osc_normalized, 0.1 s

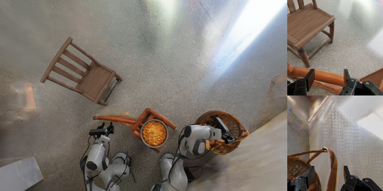R 358 -592 658, -8 -94 -34, -70 -19 69, 60. L 412 281 512, 67 -6 -74, 7 -99 15, 59. Camera 494 -27 1722, 11 2 -99, 1 -100 -2

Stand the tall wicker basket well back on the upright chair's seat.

[0.000, -0.001, -0.023, -0.032, 0.099, -0.035, -0.36, 0.000, 0.000, 0.000, 0.000, 0.000, 0.000, -0.37]
